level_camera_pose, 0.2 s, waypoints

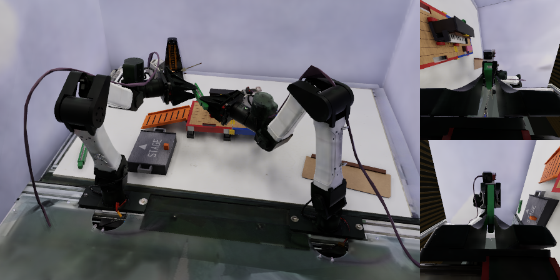R -13 651 984, -79 -17 59, -14 99 10, 16. L -56 641 1027, 92 9 38, 14 -98 -10, 30. Camera 863, 0 63 77, 100 0 0
R497663496421483559486599510016 L486660507592509538514402490030

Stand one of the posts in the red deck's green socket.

R497663496421483560487599510000 L489660508591509540514402489030
